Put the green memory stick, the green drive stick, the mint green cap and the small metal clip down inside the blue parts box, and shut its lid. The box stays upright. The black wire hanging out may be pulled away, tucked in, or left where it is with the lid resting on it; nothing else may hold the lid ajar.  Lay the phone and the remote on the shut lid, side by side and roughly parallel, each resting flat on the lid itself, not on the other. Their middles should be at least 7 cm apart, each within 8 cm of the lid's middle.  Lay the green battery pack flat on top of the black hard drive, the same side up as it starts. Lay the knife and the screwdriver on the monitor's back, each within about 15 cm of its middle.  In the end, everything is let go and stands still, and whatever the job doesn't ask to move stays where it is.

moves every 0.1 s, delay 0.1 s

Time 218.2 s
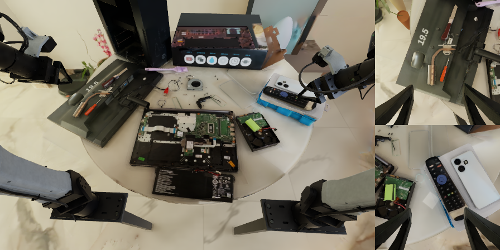C555 R595598350477585548590500544079 L396588359507587549599500486071

R509490479495532500507
R508492477494533500505
R506493475494532501507
R507493474494533501505
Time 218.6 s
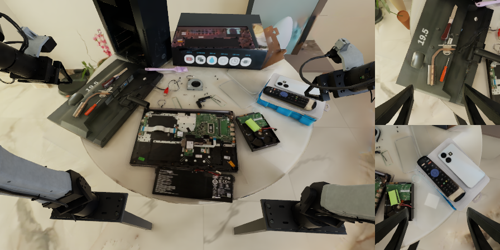C555 R596590343491585552599500517088 L396588359507587549599500486071

R508494474494532501507
R508495475494531500505
R508497480495527500505
R509497486496523499500
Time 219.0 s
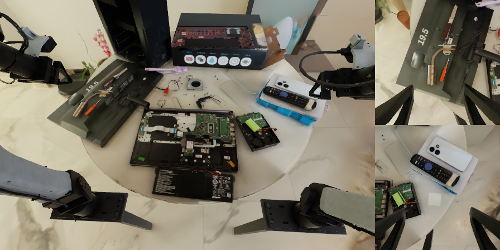C555 R596586335503587550600502491096 L396588359507587549599500486071

R509499493497516499500
R509500499498511498500
R508500502499507497500
R507500504500505497500
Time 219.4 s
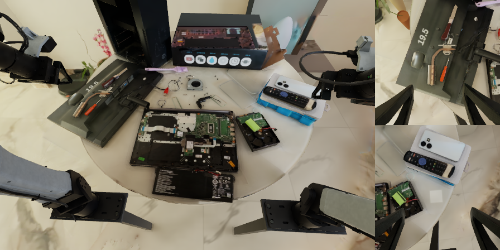C555 R596586332507588546598502480097 L396588359507587549599500486071

R506499505501503497500
R506499506501503497500
R505498506501502497500
R504498506
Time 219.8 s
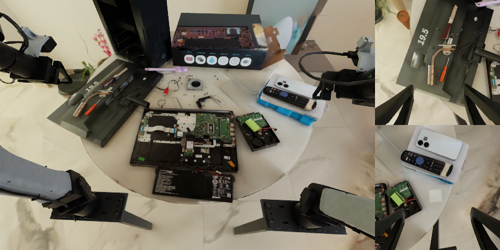C555 R597586332509588546598501478097 L396588359507587549599500486071

R504499506
R502501504
R501501502
hold
